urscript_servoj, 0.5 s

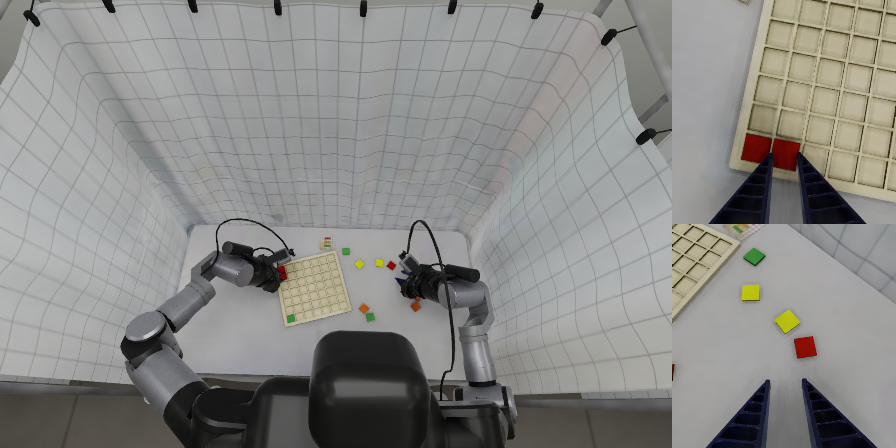R joints -16 -25 1 -98 -50 72 -131, 429 -182 57, 44 49 -75, 74 -67 -1, 30. L joints -45 58 -57 -80 85 45 129, 429 207 21, 22 -41 -88, -88 -47 0, 24. Camera 58 14 1244, 42 1 -91, 2 -100 0
servoj([-0.2713, -0.4414, 0.0095, -1.7132, -0.8728, 1.2566, -2.2813]) # right
rq_move(181) # right
servoj([-0.7939, 1.0132, -0.9899, -1.3974, 1.4891, 0.7894, 2.2477]) # left
rq_move(196) # left

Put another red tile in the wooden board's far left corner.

servoj([-0.5246, -0.4326, 0.0830, -1.3050, -0.9117, 1.2130, -2.4785]) # right
rq_move(183) # right
servoj([-0.7929, 1.0131, -0.9911, -1.3971, 1.4886, 0.7884, 2.2482]) # left
rq_move(223) # left
